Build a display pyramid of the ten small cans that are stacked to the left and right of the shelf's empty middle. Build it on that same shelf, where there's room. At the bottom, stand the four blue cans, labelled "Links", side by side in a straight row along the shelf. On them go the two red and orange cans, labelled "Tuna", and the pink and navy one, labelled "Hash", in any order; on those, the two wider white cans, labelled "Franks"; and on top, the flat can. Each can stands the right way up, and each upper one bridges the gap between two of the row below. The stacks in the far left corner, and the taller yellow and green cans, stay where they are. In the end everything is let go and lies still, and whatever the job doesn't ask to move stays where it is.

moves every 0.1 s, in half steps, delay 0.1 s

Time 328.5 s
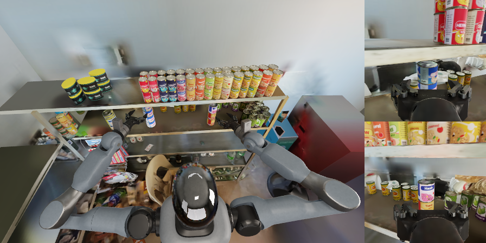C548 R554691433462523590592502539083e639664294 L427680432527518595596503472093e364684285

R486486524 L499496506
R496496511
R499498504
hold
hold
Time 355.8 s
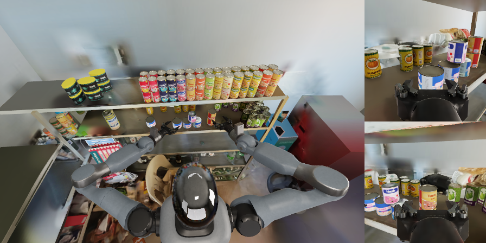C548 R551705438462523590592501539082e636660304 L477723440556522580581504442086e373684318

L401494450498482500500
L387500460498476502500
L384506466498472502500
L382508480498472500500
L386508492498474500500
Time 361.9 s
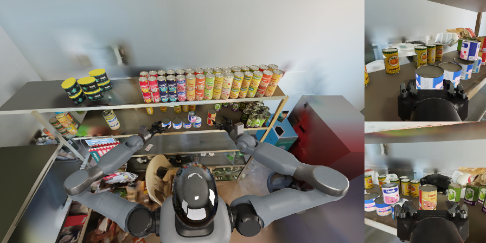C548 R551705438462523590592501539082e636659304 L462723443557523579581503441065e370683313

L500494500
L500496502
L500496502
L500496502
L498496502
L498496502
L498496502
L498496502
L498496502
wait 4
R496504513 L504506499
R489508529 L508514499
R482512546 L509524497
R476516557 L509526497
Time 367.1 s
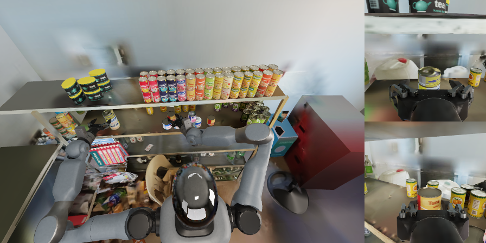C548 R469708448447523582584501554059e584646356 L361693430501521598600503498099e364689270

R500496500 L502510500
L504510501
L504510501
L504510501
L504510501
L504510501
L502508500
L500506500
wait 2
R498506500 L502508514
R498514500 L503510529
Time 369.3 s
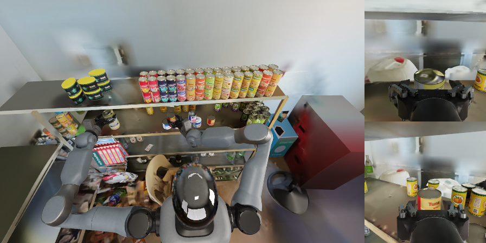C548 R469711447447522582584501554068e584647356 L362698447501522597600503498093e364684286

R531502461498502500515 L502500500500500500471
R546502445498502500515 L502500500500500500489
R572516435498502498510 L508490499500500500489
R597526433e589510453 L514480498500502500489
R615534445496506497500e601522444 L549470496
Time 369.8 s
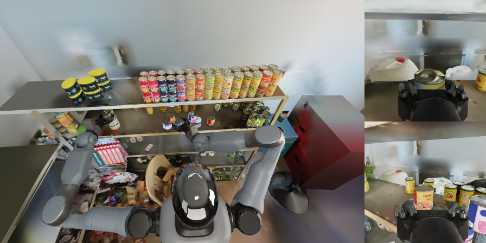C548 R482709437448521583585501553082e596645349 L362698447501523597600504498071e364684286

R621536458496510499500 L576462497502504498490
R624534477496510499500 L617478494502512498490
R627532492496510499500 L631498492502514500490
R629528508498512500500 L636530491502518500490
R629530514498512500500 L630554490502518500490
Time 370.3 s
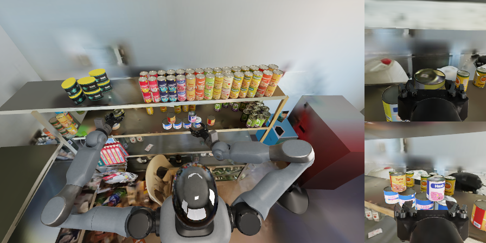C548 R514715431455522587589501546082e620652331 L386696445508523597600503491071e364684286

R628530520496510497500e569552420 L621574491500518500490
R629528526496510497500e562558421 L623574491500520500490
R611522525498508500500 L617576492500518500490
R594520522 L613574491500514500490
R562516515 L597564490500510500490
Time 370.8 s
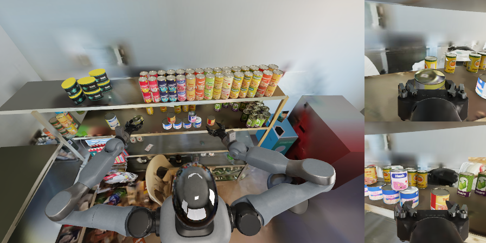C548 R543719436461522589592501540082e634663313 L416714443522522595597503476071e364684290

R543514509 L585554492500508500490
R518510501 L554534495
R510510502 L535520496
R502510498 L514502500
R502510498 L508498501
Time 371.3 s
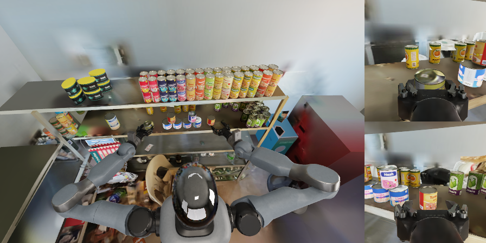C548 R551720438462522590592501539082e637666308 L431726442526523594596503472071e365685296

R500510498 L500494502
R500510498 L500494502
R500510498 L500492502
R500510498 L498492502
R500510498 L500494502
R500510498 L500494502
R500508498 L500494502
R500504500 L500494502
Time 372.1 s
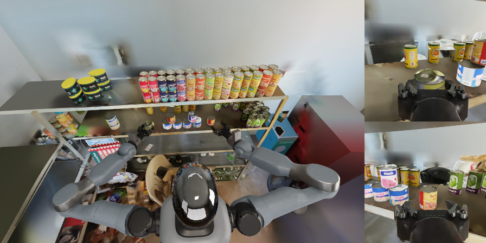C548 R551721438462523590592501539082e637666309 L431726442527523594596503472071e365685297

L500494502
L498494500
L498496500
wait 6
R496504513 L502506500
R489508527 L500514498
R482510546 L500522498
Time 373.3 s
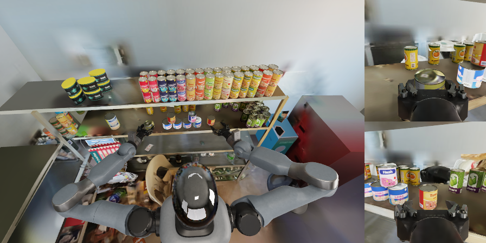C548 R550722440462524589592501539082e635665312 L431725442527522594596504472071e365685297

R478516559 L500524498
R478514557 L500516500
R483512550 L500512500
R490506533 L500508500500500500514
R495502519 L502506500498500500513
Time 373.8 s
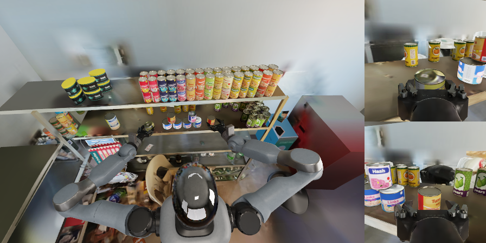C548 R545726452462524589592501539082e628661326 L431728442527522594596504472072e365685297

R496500510 L502506500498500500510
R497498504 L500506500
R500496502502500502461 L496506489
R500496502502500502461 L494504479
R500498500500500500472 L487494457
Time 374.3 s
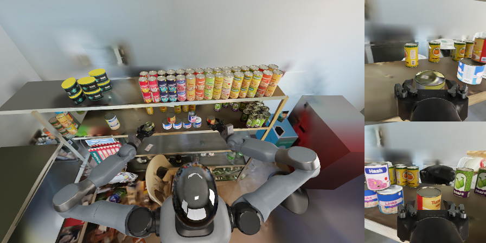C548 R544726454462523590592501539065e626660328 L430727441526521594596503472083e365686295

R500498500500500500484 L484486442
R498486498500500500484 L463476453498498500516
R496476497500500500484 L449470465498496500516
R489444492502502500490 L414470481500490500511
R482418487 L392474490500488500500
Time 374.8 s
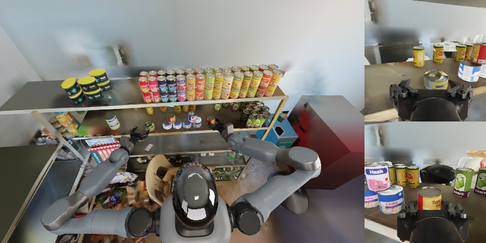C548 R544725453463525589592501538059e627659327 L420721430524522595597503475098e364686280

R461390477504504503490 L377476497498484500500
R452380471504506503490 L372476500498480500500
R423376466506506501490e483466503 L374474501498482500500
R412386469504510501490e466458522 L372474498498482500500
R390412467502508500490 L372472498500482500500
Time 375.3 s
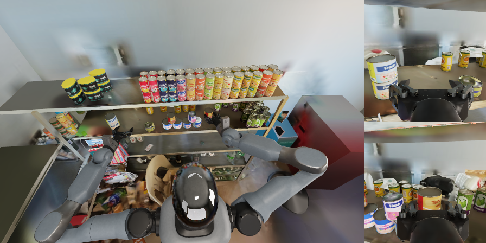C548 R534700448470525592595501530059e623651325 L390713430510522597599503489099e364688270

R381426471504510499490 L379474497498486500500
R371454474504512499490 L395480498498490500500
R366468477504510501490 L409482498500492500500
R380500487502508500490 L440494498
R399514497502508500490 L460498497
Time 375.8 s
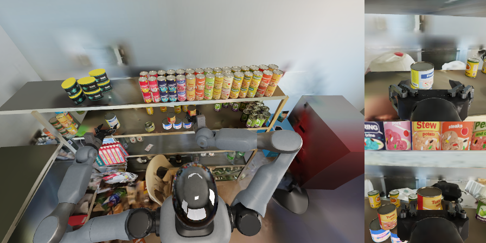C548 R503689441481524595598501519059e599638341 L365706429502522598600503498099e364689268

R431544510500508500490 L482504499
R452558522502506502490e434534554 L492506499
R480568535e460546546 L500508500
R493568541 L502508500
R502544535 L502508500
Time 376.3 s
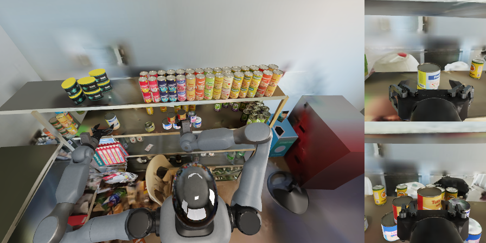C548 R489703445486524596599501515059e580642355 L361705429501521598600503498099e364689268

R502526523 L500508500
R500504512 L500508500
R501498506 L502508500
R500492502 L502508500
R500492502 L502508500
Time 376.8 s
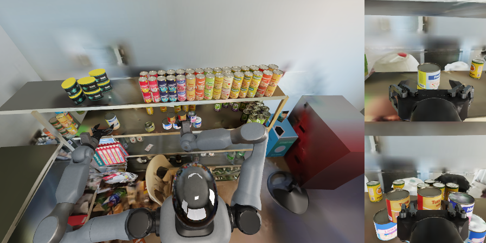C548 R490709449486524596599501514059e578646358 L361705429501522598600503498099e364689268

R498494502 L502508500
R498494502 L502508500
R500492502 L500506500
R500492502 L500506500
R500492502
R500492502
R500492502
R500494502
R500494502
R500496500
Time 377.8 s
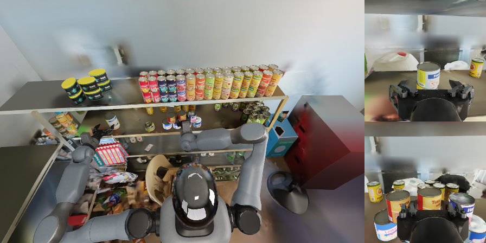C548 R489709449486524596599501514059e578646358 L361706429501522598600503498099e364688269

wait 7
R500508500 L500504514
R500516500 L501508529
R500526498 L502512549
R500528498 L498516560
R500520498 L496518556
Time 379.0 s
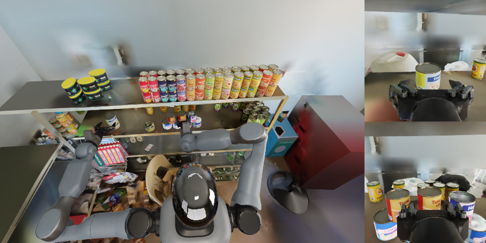C548 R489710449486523596599501514059e578647358 L362707437502522598600503498099e364687275

R500514498e501518508 L494516548
R500510500500502498514e503518509 L495510532
R500508500498502500509 L495506517
R498506500498500500507 L493502507
R500508498 L497500504
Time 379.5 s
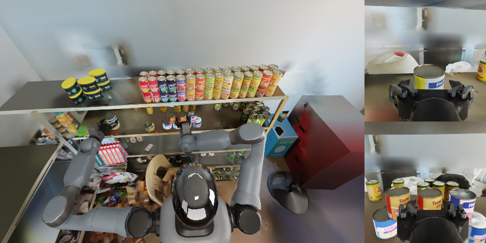C548 R489711449487522597599501513068e578649359 L362710446501522597600503498099e364685285

R504506489 L500500502500500500460
R504504478 L502498500500502500460
R510498455498500500527 L502500500500502500471
R519494436498500500527 L500500500500500500489
R550496432498498500518 L506492499500500500489
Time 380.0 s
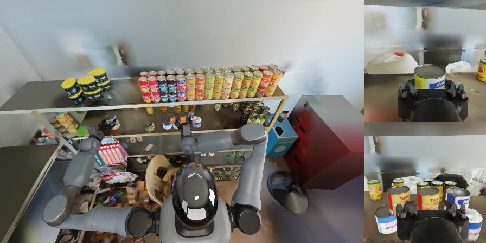C548 R492710443487522597599501513083e582647357 L362710447502522597600503498071e364685286

R578502434498498500505 L514484500500500500489
R607506447 L547474500
R615504455 L573464500
R624502463 L609458503502508500490
R624502465 L628460502502510500490
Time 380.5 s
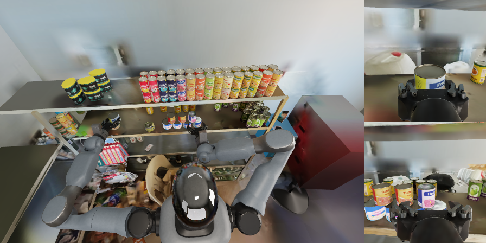C548 R516707431487522597599502513095e605646342 L371707446501524597600503498071e364685286

R622502466 L640458502504512501490
R620502466 L642458500504514501490
R601504469 L638458499502516500490
R582504474 L636458499502516500490
R554504483 L634458499502516500490
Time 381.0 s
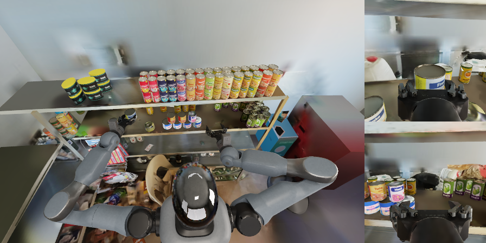C548 R545706423487522597599501514095e632657314 L404700447511524597599503488071e365683291

R534504490e526544458 L636462499502518500490
R513506494 L634462499504518501490
R503508496 L632466498504518501490
R498510498 L634468497502518498490
R498510498 L634468499502516498490
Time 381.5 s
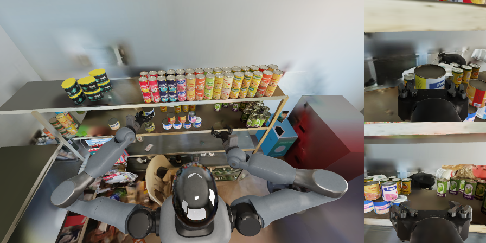C548 R551705422487522597599501513095e638664305 L438694446525524594596503473071e368679303

R498510498 L632470498504516501490
R498510498 L632474498504516501490
R498510498 L630480498502514500490
R498506498 L632484498502512498490
R500504498 L630490498502510498490
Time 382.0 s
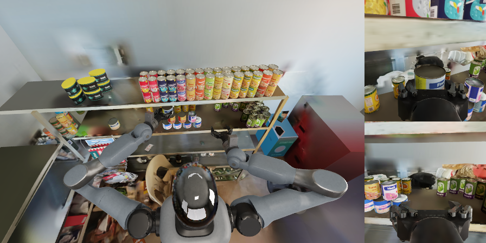C548 R551706422487523596599501513095e638665305 L472690446537523590592503461071e375675321

L628496498502508500490
L606498500
L585498500502504498490
L552498503
L532494502
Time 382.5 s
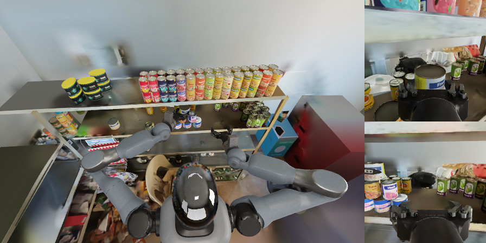C548 R551706421487523596599501513095e638665305 L500692445543523587590503456071e387672337

L512492502
L506490501
L500490502
L500488502
L500488502
L500488502
L500488500
L502490500
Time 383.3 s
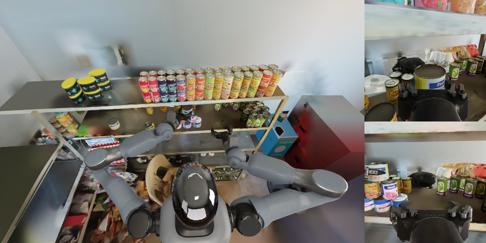C548 R551706421487523596599501513095e638665305 L503692446542523588590503456071e389672339

L500492500
L500492500
L500492500
L500492500
L500492500
L500494500
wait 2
